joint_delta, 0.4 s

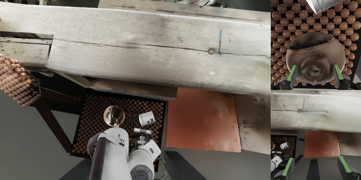R joints -4 -62 -7 -161 -3 126 -4, 346 -413 708, 46 -1 -89, -3 -100 0, 91. L joints -61 67 5 -119 29 187 -81, 213 -34 49, 1 0 -100, -8 -100 -1, 80. Camera 384 -21 800, 19 3 -98, 4 -100 -2

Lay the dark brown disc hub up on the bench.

L499501502499502508503459
